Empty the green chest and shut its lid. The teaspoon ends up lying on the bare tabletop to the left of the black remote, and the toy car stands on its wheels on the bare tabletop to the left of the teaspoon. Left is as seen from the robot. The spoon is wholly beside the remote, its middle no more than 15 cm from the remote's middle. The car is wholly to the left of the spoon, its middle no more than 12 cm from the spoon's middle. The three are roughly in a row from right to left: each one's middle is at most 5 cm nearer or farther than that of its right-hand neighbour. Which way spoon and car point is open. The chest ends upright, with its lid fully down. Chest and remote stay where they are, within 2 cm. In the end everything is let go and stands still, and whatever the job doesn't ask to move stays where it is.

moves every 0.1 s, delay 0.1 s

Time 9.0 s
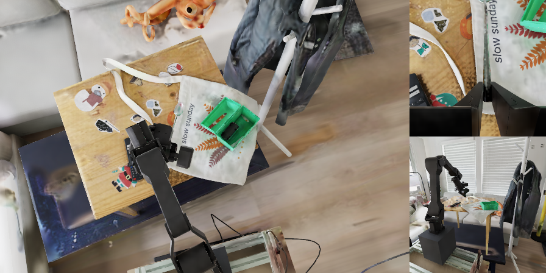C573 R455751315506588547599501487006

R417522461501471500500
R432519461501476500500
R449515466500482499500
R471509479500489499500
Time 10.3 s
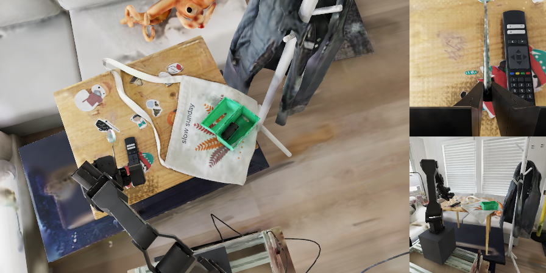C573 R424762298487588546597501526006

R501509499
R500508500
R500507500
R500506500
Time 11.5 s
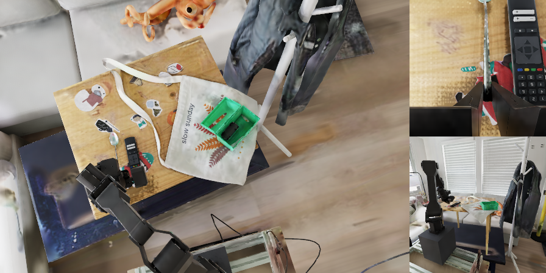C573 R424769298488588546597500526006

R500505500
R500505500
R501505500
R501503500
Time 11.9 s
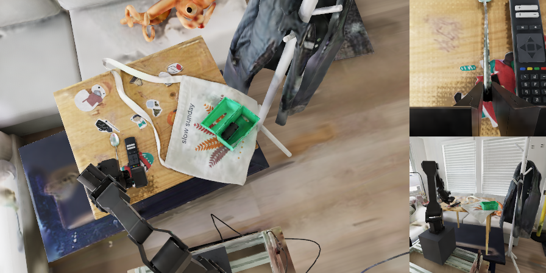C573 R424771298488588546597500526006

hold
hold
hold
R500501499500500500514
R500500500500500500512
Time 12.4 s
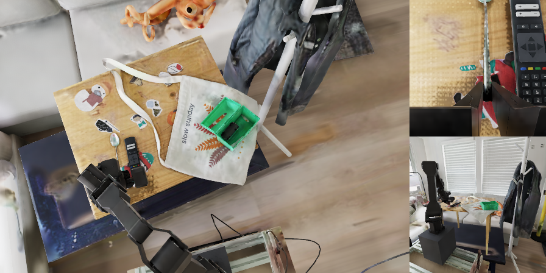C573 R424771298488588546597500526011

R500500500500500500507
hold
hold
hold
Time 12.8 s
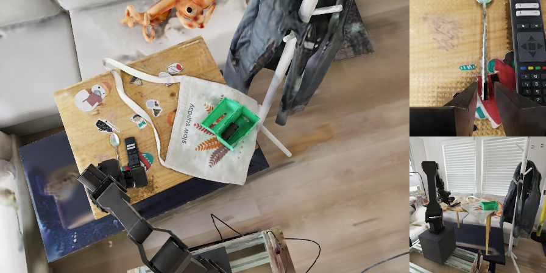C573 R424771298488588546597500526018

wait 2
R500494500
R500488500
R500484500
R500489499
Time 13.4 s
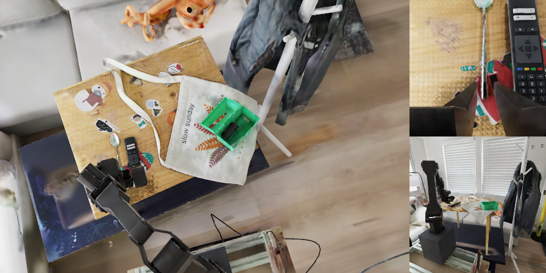C573 R424767298488588546597500526018

R501490500499500500523
R501488501499500500523
R501484502499500500510
R501484502
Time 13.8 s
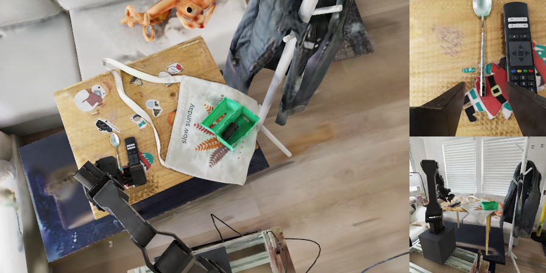C573 R425763298488589545597500526042

R501485501
R501485502499500500500
R500489501
R501489501499500500530
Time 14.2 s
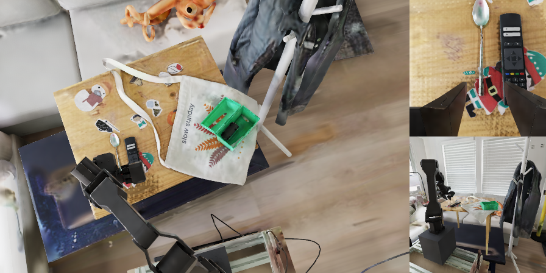C573 R425757299488589544597501526040

R501487501499500500530
R501484502499500500518
R502484502
R501485502499500499500
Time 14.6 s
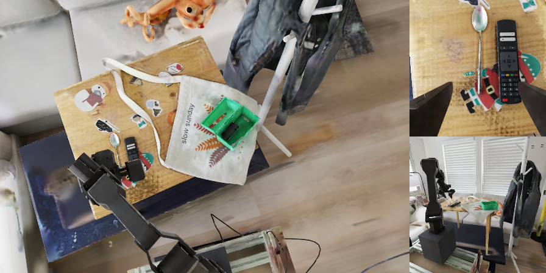C573 R425752299488590542597500526071

R501485502498500499500
R501490501
R501491501499500500515
R501489502499500500515
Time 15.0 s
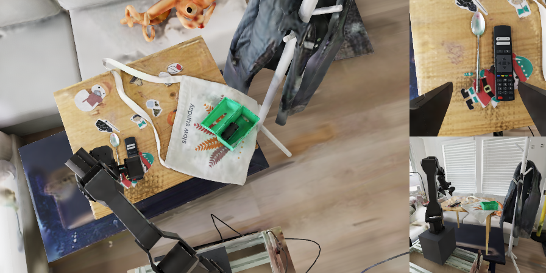C573 R426747300489591541597500526080

R501485502499500500506
R502491501
R501497501
hold
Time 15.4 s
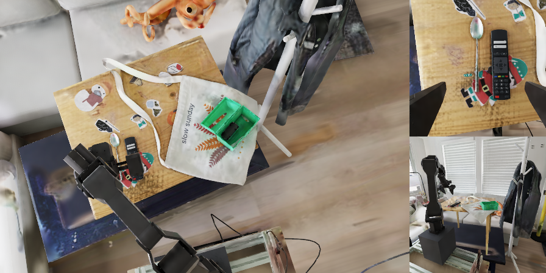C573 R426743301489591540597500526086

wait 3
R501500501
R505501505499499499500
R512503509498498498500
R518504513498496497500
R523505517497494496500
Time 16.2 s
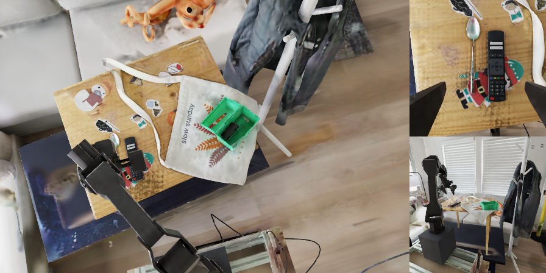C573 R430744304490592538596499528086

R529506519497493496500
R534506521496492497500
R538506522496491497500
R542506523496491497500
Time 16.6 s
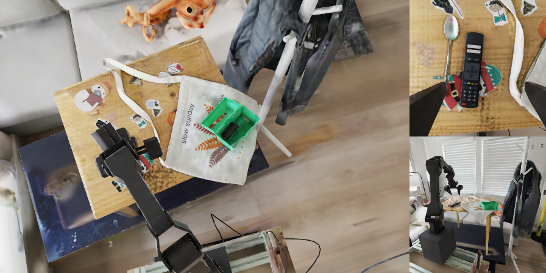C573 R444746313491594532592496538086

R545506521496490497500
R548506520496489499500
R551506518497489499500
R551505516498489500500
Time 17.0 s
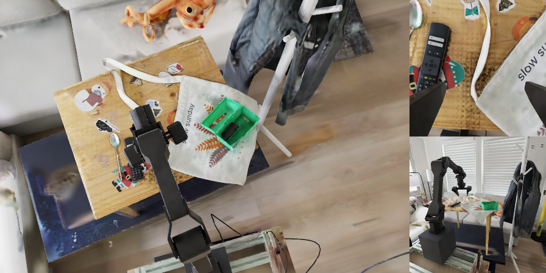C573 R463749321488596525586498551086

R551505513498489501500
R551505510499490502500
R550504507500490502500
R548503505501490502500
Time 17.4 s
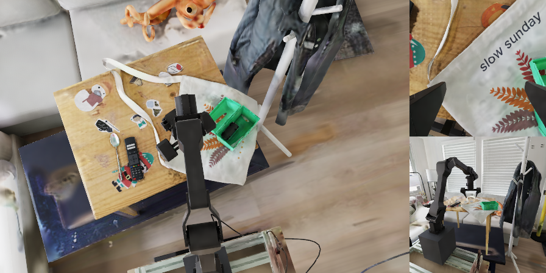C573 R484751325483596521578500563086

R545502503502491502500
R541502501502492502500
R537502499502494502500
R531501499502494502500
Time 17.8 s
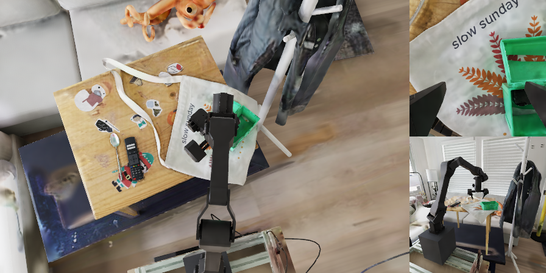C573 R501752326477595521570501571086

R525501498502495502500
R518501498502496501500
R510501499
R504501499
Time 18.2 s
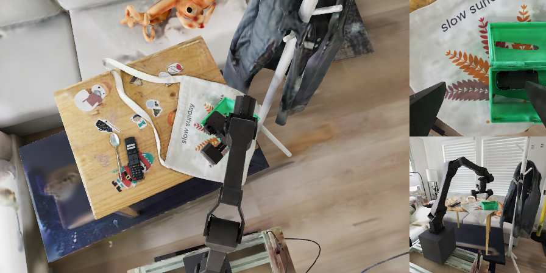C573 R508752325474594522566500575086

hold
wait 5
R503501504499499501500
R507503509498498502500
R509503512497498503500
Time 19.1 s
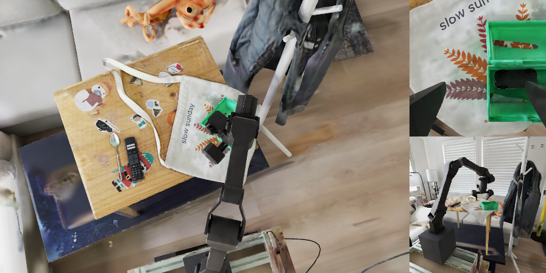C573 R510753327472594521565503576086

R508502509498499503500
R507503509498498502495
R507504510498498503495
R509504511497498503500
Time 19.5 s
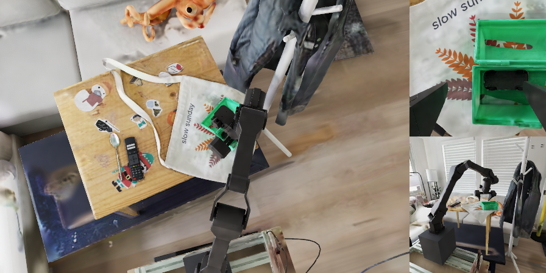C573 R513754331468593516563508577079

R509504511497497503500
R509504511497497503500
R509504511498498503500
R506503509498498502500
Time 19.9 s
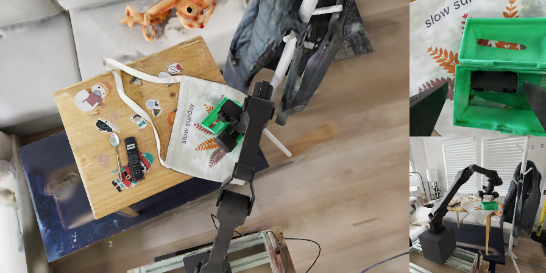C573 R516756335464592511560514579081

R503507505
R501510501
R500511500499500501500
R500511500
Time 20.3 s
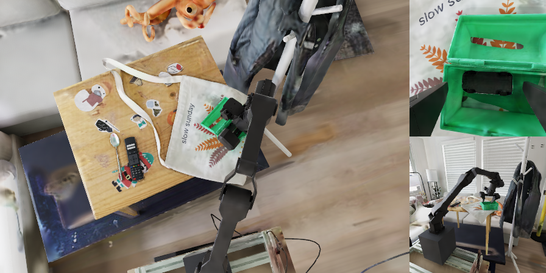C573 R517760336463592510559516579081

R500509500498500500500
R500509500
R501507500
R500507500
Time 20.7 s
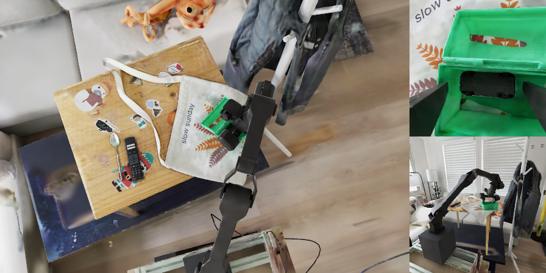C573 R517762336462592509559517579081

R500508500
R500509500498500501500
R500510499
R500509500
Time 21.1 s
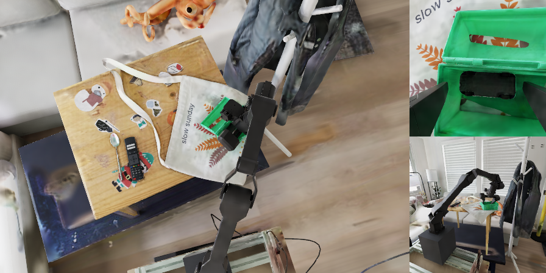C573 R517762336461592509559518578081

R500511500500500499500
R501511501501501497500
R500512501501501497500
R500514501501501497500
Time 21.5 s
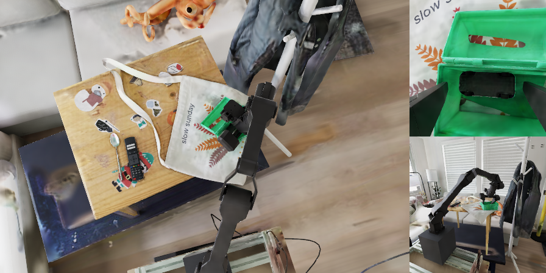C573 R517762336463592512561515578082

R501516500502501497500
R500516501
R501515503503502496500
R502514505506504494500
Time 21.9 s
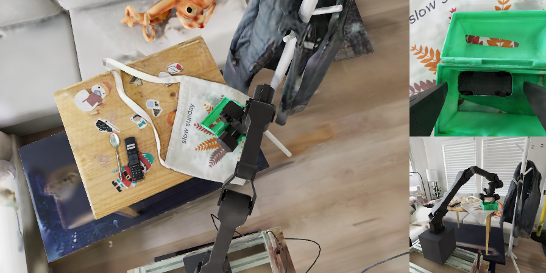C573 R517761336466592518562508578082

R502514505506504493500
R500516504502502496495
R500518505499500498495
R500519505498499499490
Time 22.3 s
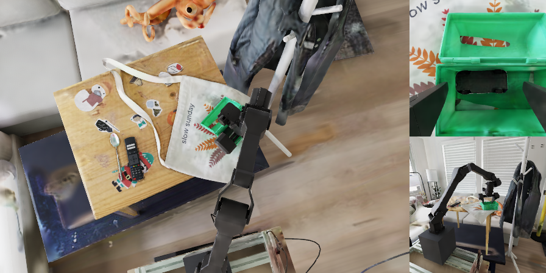C573 R518760336472593525565500576077

R501518505499500499490
R501518504499500500495
R502519504499500499490
R505526505498500497490
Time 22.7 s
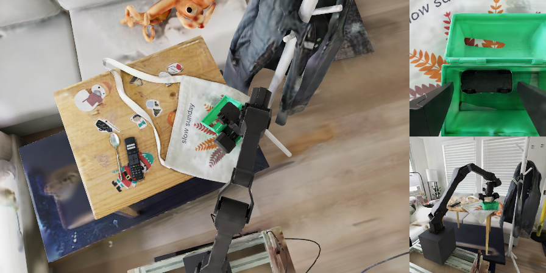C573 R517760337471592525566501575065

R502520502498500499490
R505515503499500499490
R505526502497499498490
R505520504498500497490
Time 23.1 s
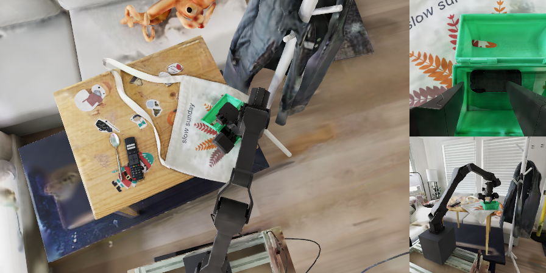C573 R516760337471592525565500576048

R506518503498500498490
R500500500500500500490
R500500500500500500490
R497498498499500501490
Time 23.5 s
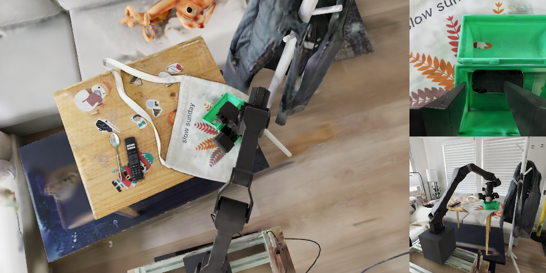C573 R516761337470592523565502576025

R499498499500500500490
R500498501501500500491
R500500500500500500490
R500500500500500500496
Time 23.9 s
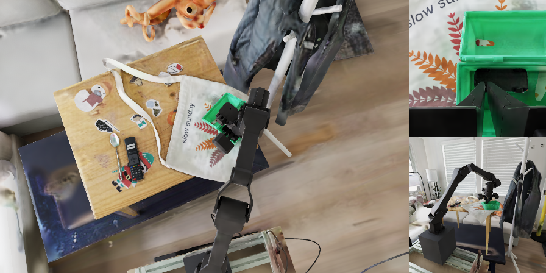C573 R516761337469592523565502576015

R500500500500500500493
R500500500500500500496
hold
hold
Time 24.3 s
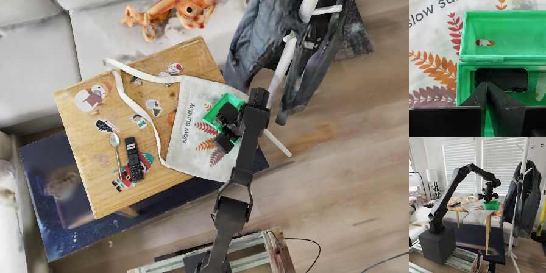C573 R516761337469592523565502576000

R500494499501501498508
R500488498501501497508
R501487498501501497508
R500487497501501497505
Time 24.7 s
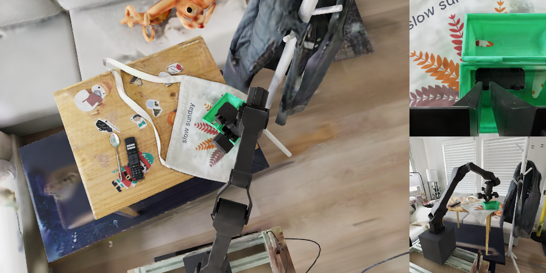C573 R515757336472593524566500576006

R499486496502502496507
R499487496501502496500
R496493494500501498508
R494498493500500499508
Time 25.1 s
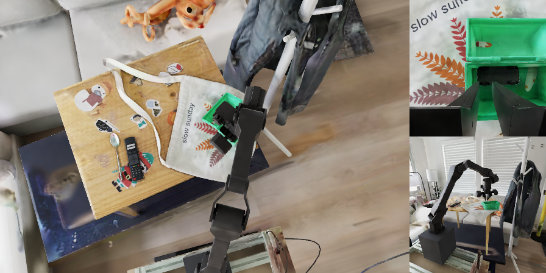C573 R515753335477594526567495574017

R494500491500500500505
R496500494
R496502496
R496505497
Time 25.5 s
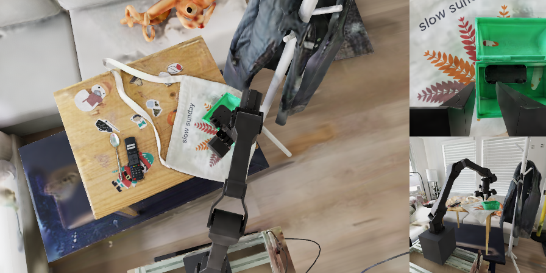C573 R513753332477594526567495574022

R496506497
R497504497
R499504499
R500504500
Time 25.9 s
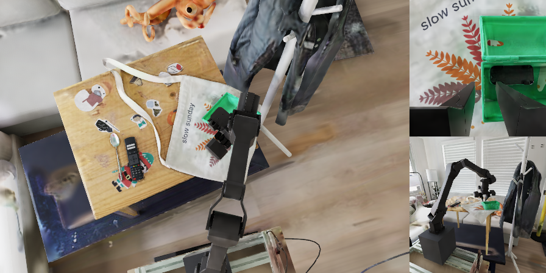C573 R512755331477594526567495574022

R500504501
R499505500
R499505500
R500504500
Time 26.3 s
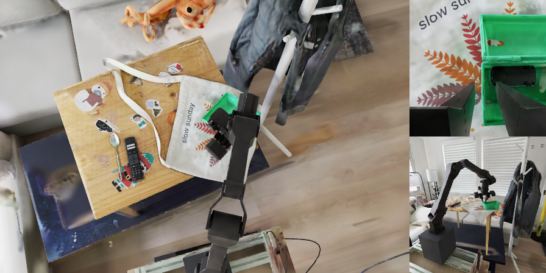C573 R512757331477594527567495574022

R500504500
R500505501
R499505501
R500504501
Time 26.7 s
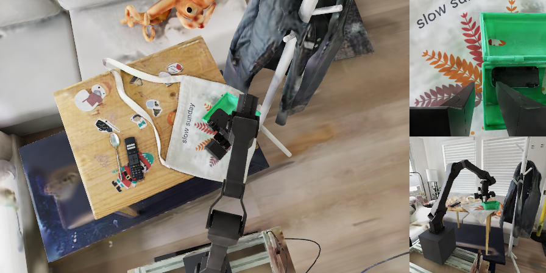C573 R511758332477594527567495574022

R500504500
R500505500
R499503500500500500495
R500501500500500500495
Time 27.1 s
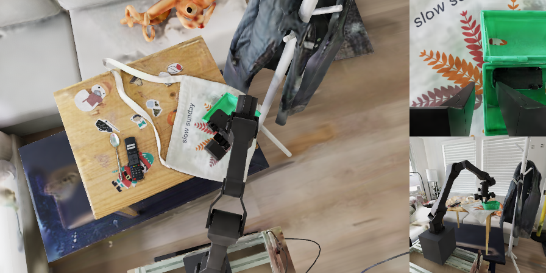C573 R511760332477594527567495574018

R500500500500500500494
R500500500500500500494
R500500500500500500495
R500500500500500500495
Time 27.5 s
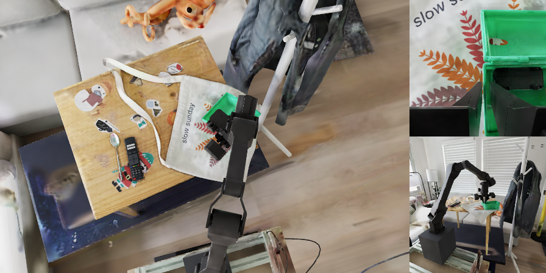C573 R511760332477594527567495574010

R500500500500500500495
hold
hold
R500500500500500500496
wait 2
R500500500500500500507
hold
R499500498
R499500496
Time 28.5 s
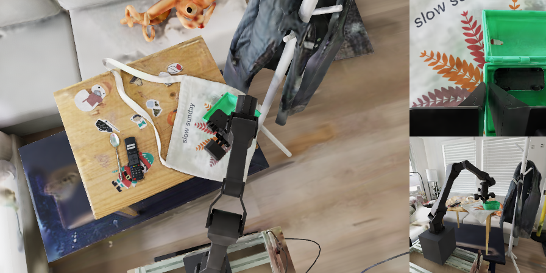C573 R511760332477594527567495574001

R500499496
R499500496
R499500496500499500500
R499500496
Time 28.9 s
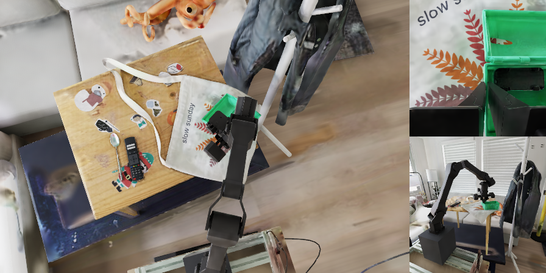C573 R511760330477594527567495574001

R499499496
R499499495
R499499496500499500500
R499499496
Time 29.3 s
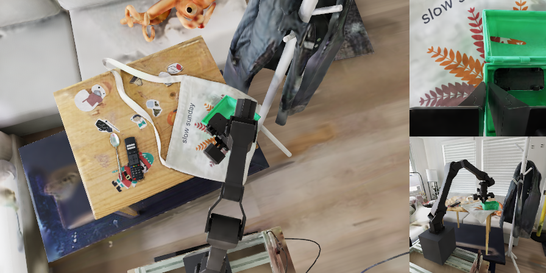C573 R510760328477594526566495575001

R499499496
R499499496
R499499498500499500523
R500500499500499500523
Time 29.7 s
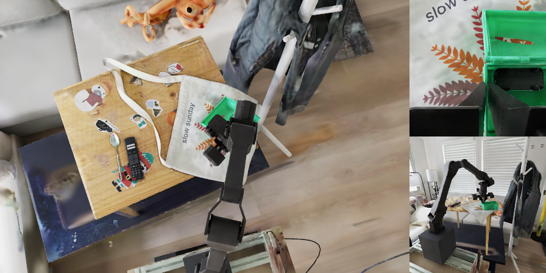C573 R510760327477594526566495575010

R500499500501499500513
hold
hold
hold
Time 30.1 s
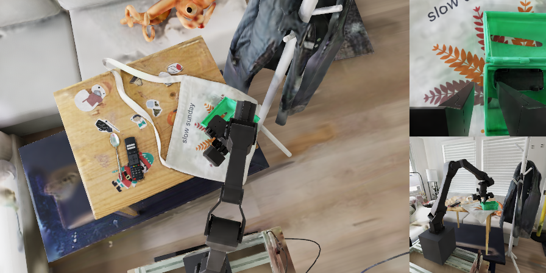C573 R510759327477594526565495576024

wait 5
R498502498499502500500
R495503495498504500500
R496508495
R499512498
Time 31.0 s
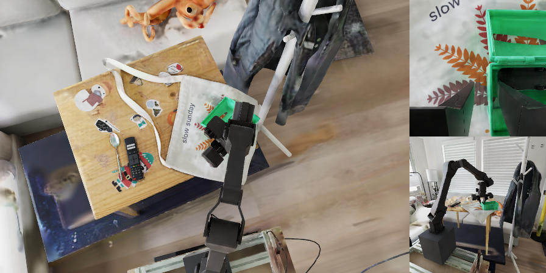C573 R509760326477594526567496574024

R500515500
R500516500
R499510500500500500540
R499503500500500500540
